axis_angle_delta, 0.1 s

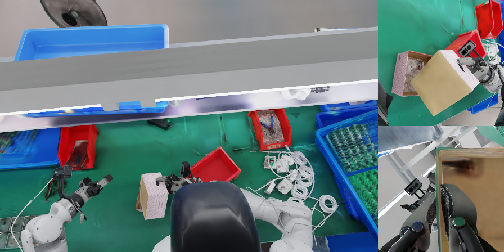R 351 143 226, 37 93 0, -56 22 -80, 3. L 344 333 363, 70 -53 -48, -9 -73 67, 120. Camera 69 24 1305, 43 -3 -90, -10 -100 -1

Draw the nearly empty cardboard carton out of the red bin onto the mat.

right position: -0.4 -1.1 -1.3; rotation: 0.69 0.39 -0.60 5.4; gripper: 0.0
left position: 0.0 0.0 0.0
